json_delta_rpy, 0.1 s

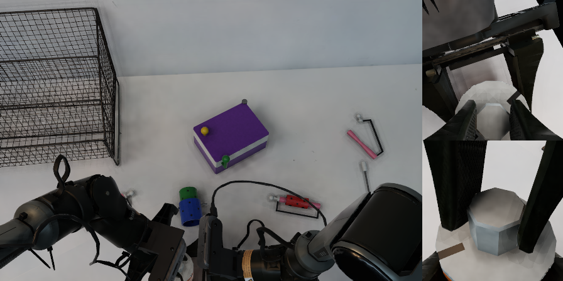R 166 43 33, 10 87 -48, 99 -11 -1, 53. L 168 44 88, -23 -45 -86, -90 44 1, 21. Camera 10 -6 783, 49 -3 -87, -6 -100 0

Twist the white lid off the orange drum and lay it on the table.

{"right": {"position": {"x": -1.0, "y": 0.0, "z": -1.0}, "rotation": {"roll": -0.2, "pitch": -0.4, "yaw": 0.5}, "grip": 0.12}, "left": {"position": {"x": -0.5, "y": 0.2, "z": -0.2}, "rotation": {"roll": 0.0, "pitch": 0.0, "yaw": 3.5}, "grip": 0.00}}
